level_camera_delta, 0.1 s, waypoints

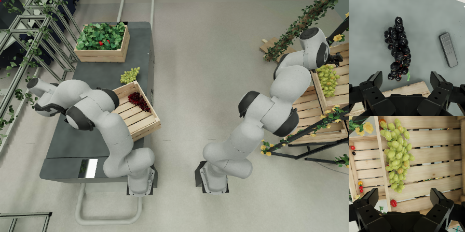R 852 699 664, 76 65 -2, 64 -74 -21, 85. L -730 1006 580, 2 99 10, -26 -9 96, 80. Camera 1204, 0 89 46, 100 0 0

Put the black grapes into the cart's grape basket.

R500500499500500500501 L492500489497497500505
